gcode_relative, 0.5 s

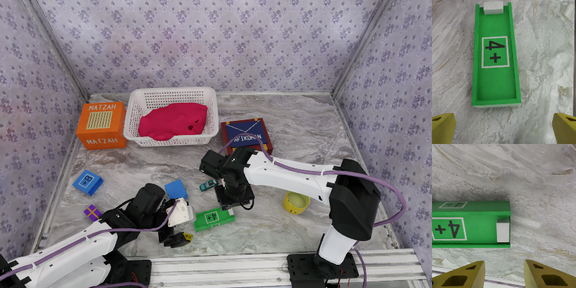R 172 -43 95, -1 -1 -100, 24 -97 0, 28. L 128 100 62, 14 -70 -70, -98 -20 0, 74. Camera -122 35 848, 57 -4 -82, -4 -100 2

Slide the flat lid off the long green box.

T1 G91 G1 X-4.0 Y-5.6 Z-34.7 A-1.2 B0.8 C0.1 S27.0
T2 G91 G1 X0.3 Y-18.5 Z-30.7 A1.0 B1.3 C-0.5 S73.5
